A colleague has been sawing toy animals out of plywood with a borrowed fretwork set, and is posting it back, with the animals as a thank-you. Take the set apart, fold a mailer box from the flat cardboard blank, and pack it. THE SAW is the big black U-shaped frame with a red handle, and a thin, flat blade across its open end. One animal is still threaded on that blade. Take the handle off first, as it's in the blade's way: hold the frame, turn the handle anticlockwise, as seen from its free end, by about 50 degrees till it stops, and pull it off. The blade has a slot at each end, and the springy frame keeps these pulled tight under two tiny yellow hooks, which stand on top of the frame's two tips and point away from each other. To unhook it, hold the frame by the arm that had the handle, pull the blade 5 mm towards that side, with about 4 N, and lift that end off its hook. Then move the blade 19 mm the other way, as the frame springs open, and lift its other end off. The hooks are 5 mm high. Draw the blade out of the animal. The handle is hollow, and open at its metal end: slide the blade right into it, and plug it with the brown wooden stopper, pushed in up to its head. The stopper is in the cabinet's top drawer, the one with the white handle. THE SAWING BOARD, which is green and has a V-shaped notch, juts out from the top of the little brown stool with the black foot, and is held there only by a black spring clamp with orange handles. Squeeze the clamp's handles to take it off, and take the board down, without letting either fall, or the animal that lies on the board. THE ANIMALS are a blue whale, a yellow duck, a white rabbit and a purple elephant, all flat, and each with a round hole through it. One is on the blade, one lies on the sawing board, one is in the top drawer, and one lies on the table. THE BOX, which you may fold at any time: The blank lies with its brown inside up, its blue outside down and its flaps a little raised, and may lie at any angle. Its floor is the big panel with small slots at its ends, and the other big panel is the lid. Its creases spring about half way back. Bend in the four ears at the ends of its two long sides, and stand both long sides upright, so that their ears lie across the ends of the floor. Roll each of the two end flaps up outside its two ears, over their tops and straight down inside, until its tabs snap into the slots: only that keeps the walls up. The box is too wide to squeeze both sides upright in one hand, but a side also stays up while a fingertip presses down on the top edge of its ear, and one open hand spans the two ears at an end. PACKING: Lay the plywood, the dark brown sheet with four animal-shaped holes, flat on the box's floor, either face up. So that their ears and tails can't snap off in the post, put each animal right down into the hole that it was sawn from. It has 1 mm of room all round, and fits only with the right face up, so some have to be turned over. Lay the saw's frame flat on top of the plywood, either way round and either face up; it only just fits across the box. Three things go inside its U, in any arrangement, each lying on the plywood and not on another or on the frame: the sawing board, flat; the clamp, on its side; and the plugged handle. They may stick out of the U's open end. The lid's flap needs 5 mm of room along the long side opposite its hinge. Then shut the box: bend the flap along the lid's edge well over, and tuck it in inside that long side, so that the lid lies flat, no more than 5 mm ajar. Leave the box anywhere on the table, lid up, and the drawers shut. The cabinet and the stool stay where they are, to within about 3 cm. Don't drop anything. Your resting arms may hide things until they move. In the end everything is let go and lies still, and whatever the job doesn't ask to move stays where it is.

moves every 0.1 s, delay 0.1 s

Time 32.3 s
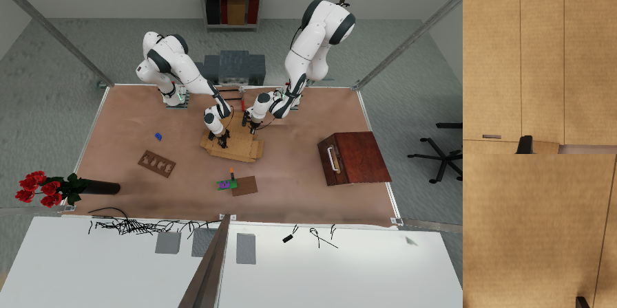C572 R490770358530595494524499597089e417628425 L537744367490599492520510598000e605602432

R499512498 L517495464510502503500
R499512498 L513500463511502504500
R499512498 L509504461512502504500
R499512498 L509506457512502505500
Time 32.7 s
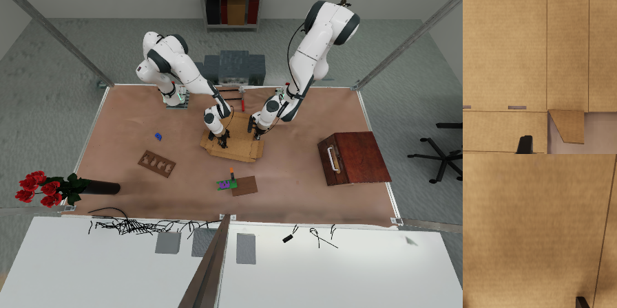C572 R490770358530595494524499597089e417628425 L543742357488599499519503598000e607602430

R499512498 L507507455513502505500
R499512498 L507507455513502506500
R499512498 L506506454513501506500
R499512498 L506505453513501506500
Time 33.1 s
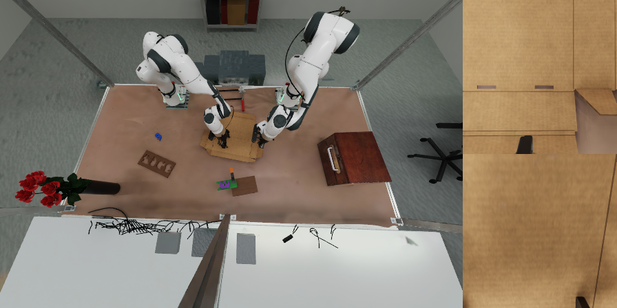C572 R490770358530595494524499597089e417628425 L549743344486599509519494598000e608607420

R499512498 L506505454513501507500
R499512498 L505507453512502507500
R499512498 L505510452512502507500
R499512498 L502510459510502507500
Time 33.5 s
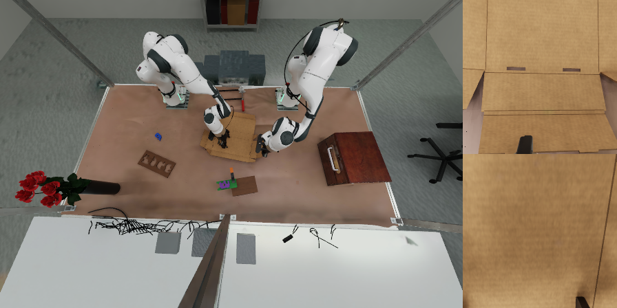C572 R490770358530595494524499597089e417628425 L554744330483596521519483597000e608615408

R499512498 L497521465508501507500
R499512498 L492530470505501506500
R499512498 L489536476504502505500
R499512498 L488538479503502505500
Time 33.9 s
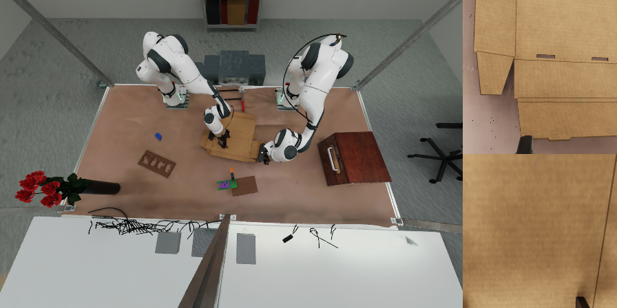C572 R490770358530595494524499597089e417628425 L554751320481595525518478596000e608624398

R499512498 L488536479503502504500
R499512498 L489533479502502504500
R499512498 L491524482501502503500
R499512498 L493517487501503503500
